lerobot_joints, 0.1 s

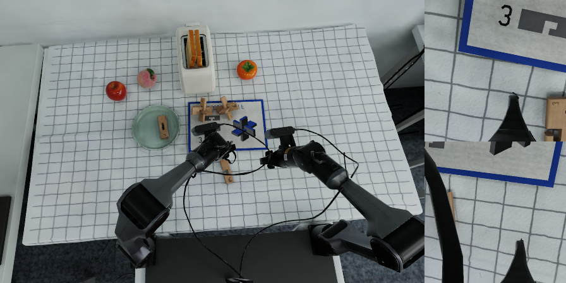R joints 28 81 -49 4 45 21, 253 -150 108, 22 18 -96, 13 -98 -15, 46. L joints -45 108 -75 11 55 -62, 291 51 64, 15 4 -99, 17 -98 -2, 45. Camera 42 58 974, 31 -1 -95, -6 -100 -1
{"right_j1.pos": 27.7, "right_j2.pos": 80.6, "right_j3.pos": -48.7, "right_j4.pos": 4.2, "right_j5.pos": 44.5, "right_j6.pos": 21.1, "right_grip.pos": 46, "left_j1.pos": -44.9, "left_j2.pos": 108.3, "left_j3.pos": -74.7, "left_j4.pos": 10.8, "left_j5.pos": 55.1, "left_j6.pos": -61.7, "left_grip.pos": 45}

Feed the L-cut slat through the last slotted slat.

{"right_j1.pos": 43.6, "right_j2.pos": 90.6, "right_j3.pos": -56.3, "right_j4.pos": -5.8, "right_j5.pos": 46.0, "right_j6.pos": 41.5, "right_grip.pos": 46, "left_j1.pos": -32.9, "left_j2.pos": 108.2, "left_j3.pos": -76.7, "left_j4.pos": 7.4, "left_j5.pos": 55.6, "left_j6.pos": -47.2, "left_grip.pos": 46}
